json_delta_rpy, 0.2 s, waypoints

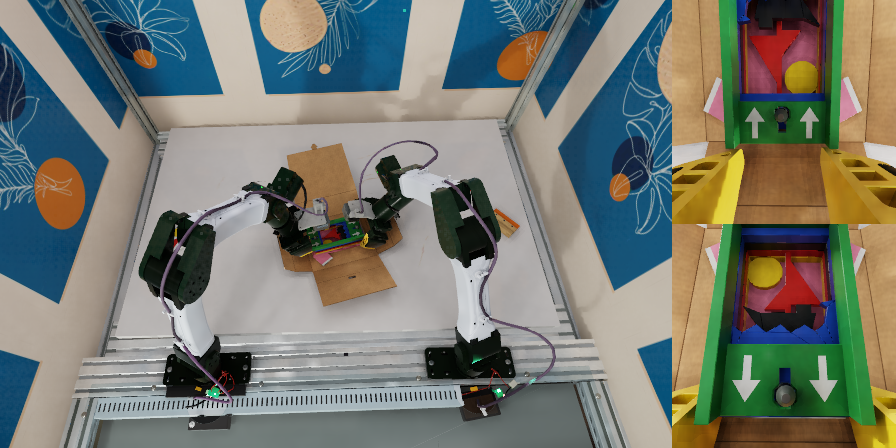R 356 -66 16, -16 62 -77, 97 25 0, 80. L 317 86 48, 8 -33 -94, -96 -27 1, 52. Camera -170 -9 956, 50 1 -86, -2 -100 -2

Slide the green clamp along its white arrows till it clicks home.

{"right": {"position": {"x": -0.1, "y": -1.5, "z": -1.9}, "rotation": {"roll": -0.3, "pitch": -0.1, "yaw": 0.0}, "grip": 0.74}, "left": {"position": {"x": 3.3, "y": -10.6, "z": 0.8}, "rotation": {"roll": -0.1, "pitch": 0.0, "yaw": -0.3}}}
